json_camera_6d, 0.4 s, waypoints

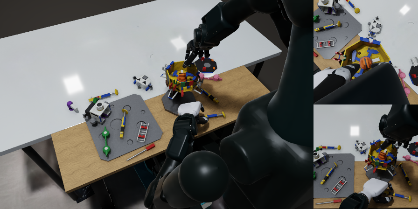R 108 -155 978, -41 44 80, 32 -75 58, 21, tips -31 61 214, -22 99 207, -28 67 143, -46 80 131, -69 89 130. L 200 41 1058, 64 14 76, -34 -83 44, 28, tips 7 69 218, 1 117 214, 16 73 153, 34 84 140, 58 94 142. Camera 901, 0 -63 -78
{"right": {"position": [0.108, -0.155, 0.978], "rotation": [-0.853, -0.495, -0.164, 0.321, -0.747, 0.583], "gripper": 0.021, "thumb": [-0.031, 0.061, 0.214], "index": [-0.022, 0.099, 0.207], "middle": [-0.028, 0.067, 0.143], "ring": [-0.046, 0.080, 0.131], "little": [-0.069, 0.089, 0.130]}, "left": {"position": [0.200, 0.041, 1.058], "rotation": [-0.692, 0.539, 0.480, -0.342, -0.831, 0.439], "gripper": 0.028, "thumb": [0.007, 0.069, 0.218], "index": [0.001, 0.117, 0.214], "middle": [0.016, 0.073, 0.153], "ring": [0.034, 0.084, 0.140], "little": [0.058, 0.094, 0.142]}}

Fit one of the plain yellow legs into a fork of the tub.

{"right": {"position": [0.108, -0.155, 0.978], "rotation": [-0.854, -0.494, -0.164, 0.321, -0.747, 0.583], "gripper": 0.028, "thumb": [-0.031, 0.061, 0.214], "index": [-0.022, 0.098, 0.207], "middle": [-0.028, 0.067, 0.143], "ring": [-0.046, 0.080, 0.131], "little": [-0.069, 0.089, 0.130]}, "left": {"position": [0.230, 0.052, 1.105], "rotation": [-0.703, 0.551, 0.450, -0.364, -0.822, 0.437], "gripper": 0.026, "thumb": [0.007, 0.069, 0.218], "index": [0.001, 0.117, 0.214], "middle": [0.016, 0.073, 0.153], "ring": [0.034, 0.084, 0.140], "little": [0.058, 0.094, 0.142]}}
